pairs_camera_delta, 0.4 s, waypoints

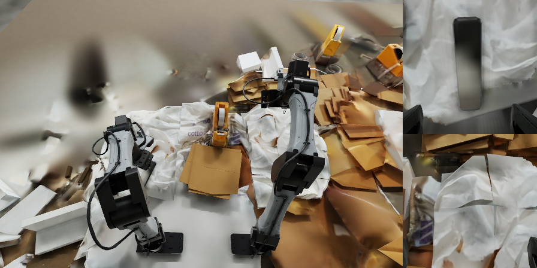R 298 -127 854, 0 3 100, 100 3 0, 98. L -250 121 859, 1 51 86, 94 29 -18, 71. Camera 916, 2 -55 -83

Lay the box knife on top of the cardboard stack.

R: position x=+0 y=+0 z=+1 rotation rx=-0.1 ry=+0.0 rz=+0.1 | L: position x=-1 y=+7 z=+11 rotation rx=+0.1 ry=-0.1 rz=+0.0 grip=-7
